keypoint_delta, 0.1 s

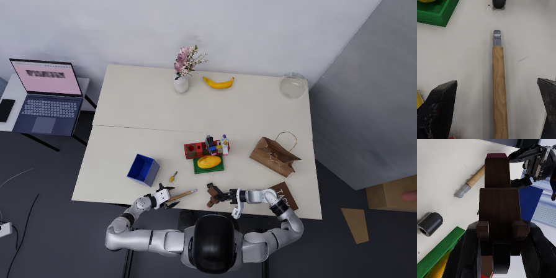R 50 1010 114, -90 43 3, -43 -88 -18, 26. L -140 1063 125, 76 56 32, 38 1 -92, 63. Camera 1124, 1 93 35, 100 -1 0

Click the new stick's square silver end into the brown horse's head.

R500500500489477495511523504 L498503494500502493496505501
